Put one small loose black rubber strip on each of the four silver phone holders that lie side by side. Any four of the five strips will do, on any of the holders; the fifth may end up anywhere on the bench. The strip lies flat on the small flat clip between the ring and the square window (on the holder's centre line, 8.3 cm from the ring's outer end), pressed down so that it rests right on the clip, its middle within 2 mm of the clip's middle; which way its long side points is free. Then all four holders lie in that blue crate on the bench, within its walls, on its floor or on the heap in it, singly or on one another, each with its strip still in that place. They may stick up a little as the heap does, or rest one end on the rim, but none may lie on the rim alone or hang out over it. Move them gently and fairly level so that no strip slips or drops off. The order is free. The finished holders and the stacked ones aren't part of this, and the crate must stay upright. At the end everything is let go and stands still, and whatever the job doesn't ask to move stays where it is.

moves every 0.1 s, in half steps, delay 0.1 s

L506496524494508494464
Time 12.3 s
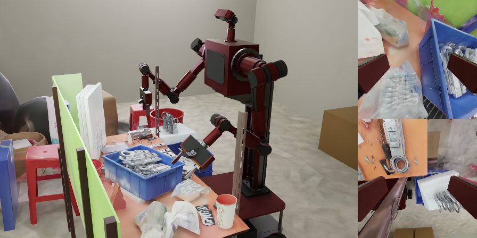C520 R444692807500600502466498594092e492674834 L500692598429565472440464571092e609687652

R499496497 L511486553490514488464
R497496497 L522480587483526477485
L529474615477536470500
L530474628474542467500
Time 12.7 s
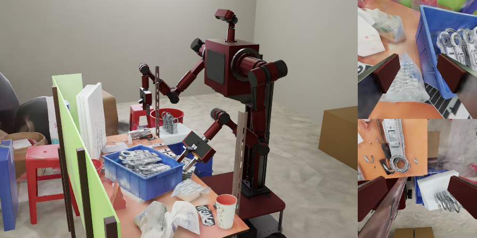C520 R444692807500600502466498594092e492674834 L505690610435571474447482583058e607687655

L530480630472546465500
L524490634473554463500
L520496635474560461500
L511510634477566458500
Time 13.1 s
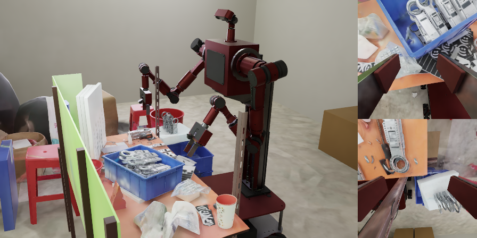C520 R444692807500600502466498594092e492674834 L512688637449584479481513597057e598687660

L503520633480572456500
L494532628481578459500e437482533
L489540624485580459500e445480540
L485550620493582459500
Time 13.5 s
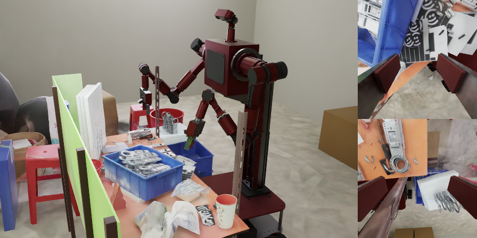C520 R444692807500600502466498594092e492674834 L512696667473596488548524584057e583684664

L477556611496584463500
L477560600500578466500
L477560594505574470500e450478516
L483562564507550481500e477488511
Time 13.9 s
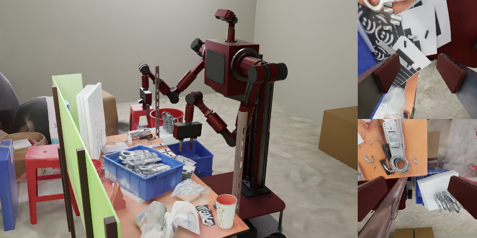C520 R444692807499600502466498594092e492674834 L509710688496600496592505540057e574680666

L489564536505524491500
L494544517501510496500
L497520508
L499504504
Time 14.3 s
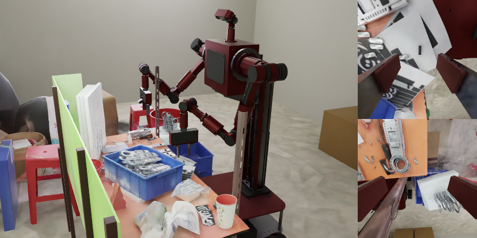C520 R444692807499600502466498594092e492674834 L507720693500600498595501530057e572680667

L498496506e502498511
L496494505e500498513
L496494505
L496494505
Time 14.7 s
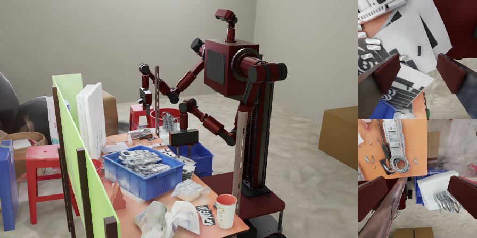C520 R444692807499600502466498594092e492674834 L508721693500600498596500530057e573680667

L498494506
L499496502
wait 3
L500516506500502500461
L502530511500504500461
L502536507500502500484
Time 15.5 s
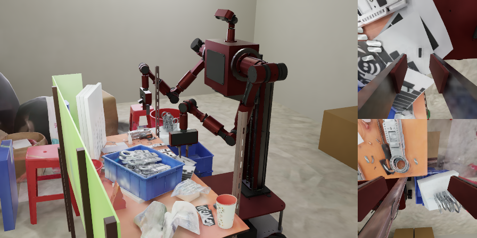C520 R444692807499600502466498594092e492674834 L507722694500600499596501529028e573680667

L502536501
L500526500e514502509
L502516501e512500515
L502508501
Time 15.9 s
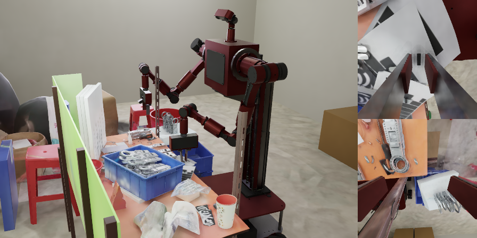C520 R444692807499600502466498594092e492674834 L508728694500600499596500528019e576681667

L500506500
L500506500
L500506500
hold
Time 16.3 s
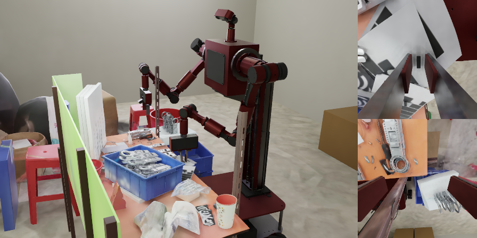C520 R444692807499600502466498594092e492674834 L508730695500600499596500528019e577681668

Le505500510
Le505498510
hold
hold
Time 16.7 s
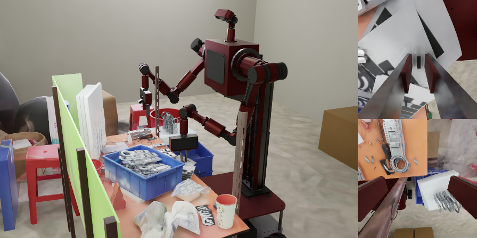C520 R444692807499600502466498594092e492674834 L507730695500600499596500527019e577681670

hold
L500500500500500500494
L500500500500500500494
L500500500500500500491
L500500500500500500491
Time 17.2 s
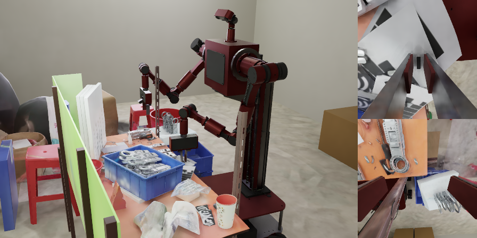C520 R444692807499600502466498594092e492674834 L507730695500600499596500527010e577681670

L500500500500500500494
L500500500500498500495
hold
hold
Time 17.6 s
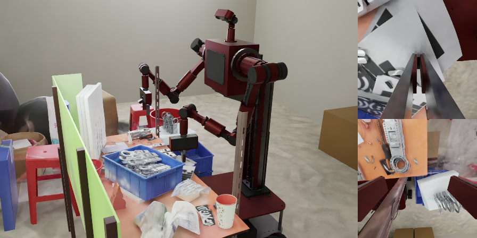C520 R444692807499600502466498594092e492674834 L507730695500600499596501527005e577680670

hold
L500474500500500500504
L500450500
L469454508500490500500
L438466518500480500500
L404476529502470501500
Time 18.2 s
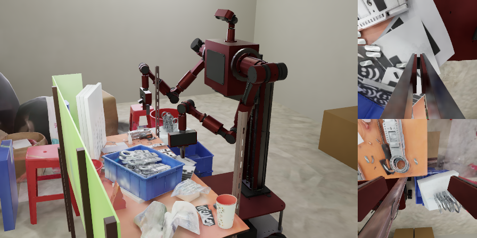C520 R444692807499600502466498594092e492674834 L502722696501600499594500534005e569676674

L381484536502462501500
L392486534502466501500
L414488526500474500500
L455502513500488500500
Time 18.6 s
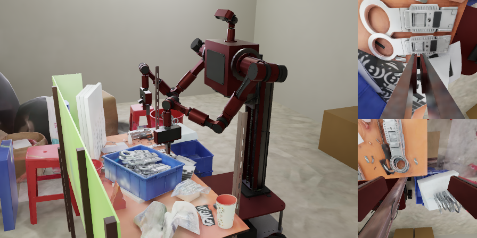C520 R444692807499600502466498594092e492674834 L483720702501600500584499554005e556667681

L486508503
L500508500
hold
hold
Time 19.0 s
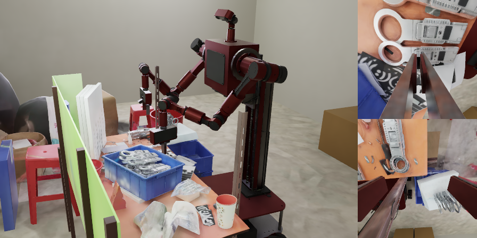C520 R444692807499600502466498594092e492674834 L479721703501600500582500557005e552663681

hold
L499506502
L497510501
L497516501
L499522502
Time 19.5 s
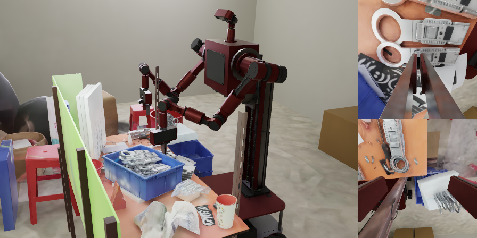C520 R444692807499600502466498594092e492674834 L479722704501600500582500557005e552663681

L500522500
L501518498
L500512500
L500508500
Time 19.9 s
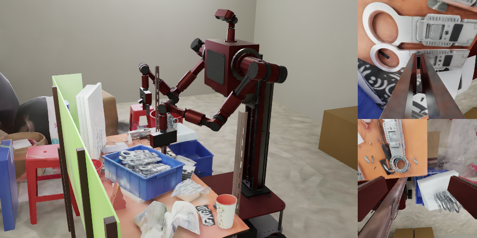C520 R444692807499600502466498594092e492674834 L479726703500600500582500557005e552664681

L500506500
L500506500
hold
hold
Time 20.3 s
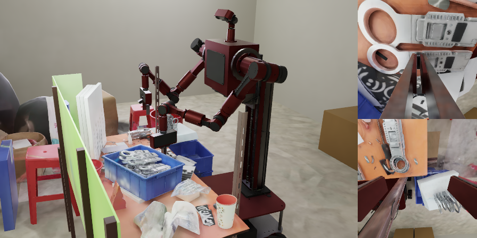C520 R444692807499600502466498594092e492674834 L479727703500600500582500557005e552664680

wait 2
L500498500500500500514
L500496500500500500512
L500484500
L500470500
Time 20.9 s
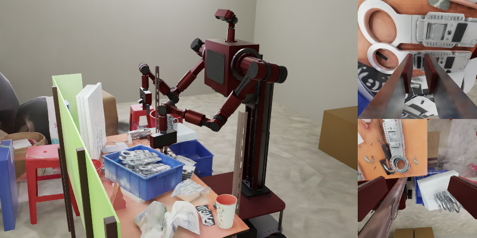C520 R444692807499600502466498594092e492674834 L479727703500600500582500557017e552664680

L500480500
L499494502
hold
hold
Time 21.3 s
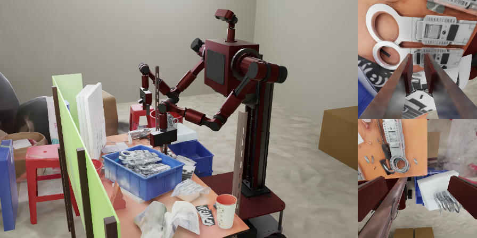C520 R444692807499600502466498594092e492674834 L479724703501600500582499557017e552664681

L500504500500500500484
L500508500500500500484
L500512500
L500514500
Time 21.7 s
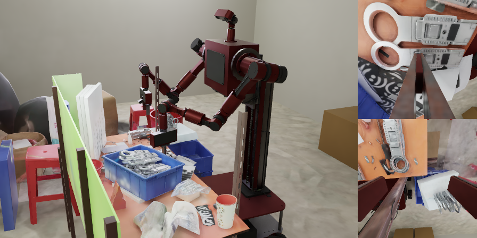C520 R444692807499600502466498594092e492674834 L479725704501600500582499557000e552664681

L498512499
L498510499
L500508500
L500506500
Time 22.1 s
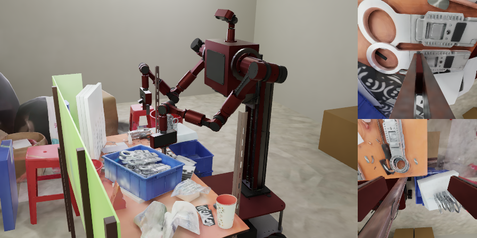C520 R444692807499600502466498594092e492674834 L479728704501600500582500557000e552664680

hold
hold
L500490500
L502478501
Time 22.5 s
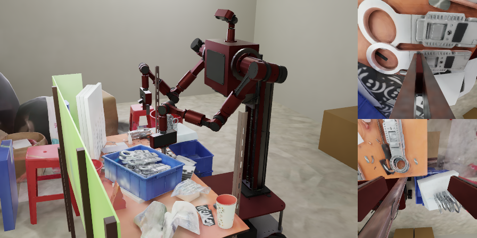C520 R444692807499600502466498594092e492674834 L478727704500600500582500557000e552664680

L500484500
L500496500
hold
hold
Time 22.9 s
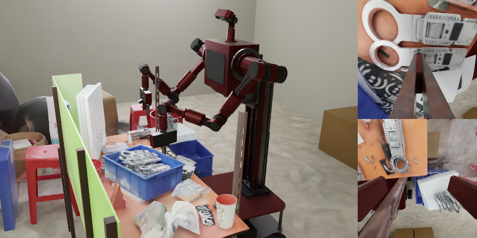C520 R444692807499600502466498594092e492674834 L479726703501600500582500557000e552664680

L496496499500508500527
L491494497500516500527
L481496493500530500511
L473498492500542500500
L466498488499554502500
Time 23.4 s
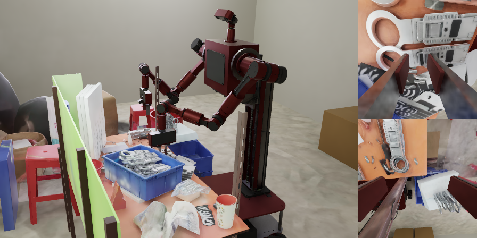C520 R444692807499600502466498594092e492674834 L476725703501600500590499543028e549663678

L460498486499562502500
L459502485500564500500
L459502485500564500500
L464502487499556502500
